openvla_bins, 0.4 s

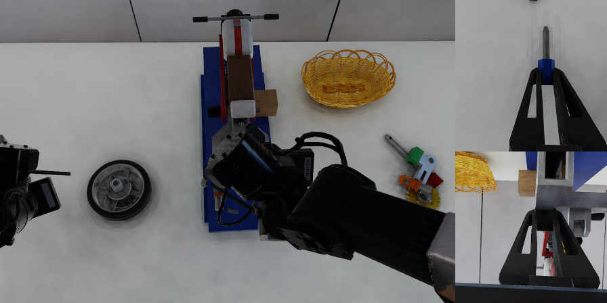R 57 -3 614, -4 -37 93, -100 4 -2, 16. L -325 74 673, -23 -7 97, 93 -32 20, 14. Camera 684, 0 -45 -89

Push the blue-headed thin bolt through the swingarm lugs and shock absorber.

128 128 128 128 128 128 0 181 90 102 113 175 210 24
